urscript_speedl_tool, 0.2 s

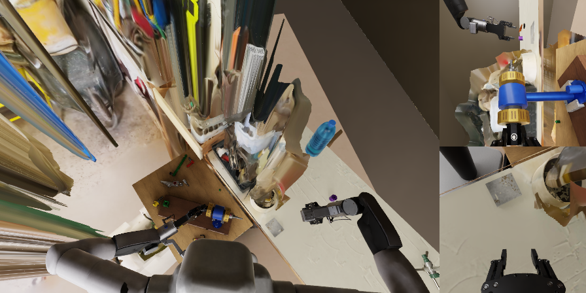R 391 1121 263, -37 93 10, -15 -16 98, 43. L -60 1103 284, 84 1 54, -1 100 -1, 24. Camera 1202, 1 88 47, 100 -1 0

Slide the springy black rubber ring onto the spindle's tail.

speedl(in_tool([-0.055, -0.004, -0.014, 0.09, -0.13, 0.01]), a=5) # right
rq_move(104) # right
speedl(in_tool([0.000, 0.000, 0.000, 0.00, 0.00, 0.00]), a=5) # left
rq_move(255) # left
